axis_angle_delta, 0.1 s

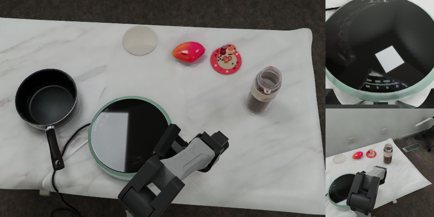R 188 -172 42, 53 47 -70, 66 -75 0, 52. Camera -141 -40 1257, 38 -12 -92, -31 -95 0

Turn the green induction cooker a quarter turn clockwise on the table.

position: 0.0 0.0 -0.1; rotation: 0.63 -0.77 0.05 0.4; gripper: 1.2
